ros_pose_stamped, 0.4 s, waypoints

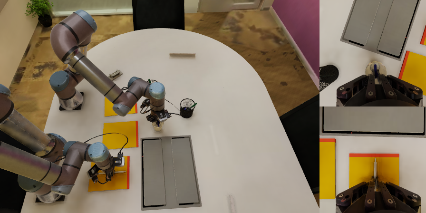R 308 -222 20, 0 0 -100, 1 -100 0, 7. L 569 50 71, 0 0 -100, -95 -32 0, 10. Camera 547 -559 1142, 3 56 -83, 100 -6 0
right_pose: {position: {x: 0.3083, y: -0.2218, z: 0.0201}, orientation: {x: -1.000, y: -0.005, z: -0.001, w: 0.000}}
right_gripper: {position: 0.0072}
left_pose: {position: {x: 0.5685, y: 0.0504, z: 0.0712}, orientation: {x: 0.811, y: -0.585, z: -0.002, w: 0.001}}
left_gripper: {position: 0.0102}

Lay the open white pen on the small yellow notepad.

right_pose: {position: {x: 0.3082, y: -0.2217, z: 0.0201}, orientation: {x: -1.000, y: -0.004, z: -0.001, w: 0.000}}
right_gripper: {position: 0.0276}
left_pose: {position: {x: 0.5686, y: 0.0501, z: 0.0715}, orientation: {x: 0.811, y: -0.585, z: -0.002, w: 0.000}}
left_gripper: {position: 0.0256}
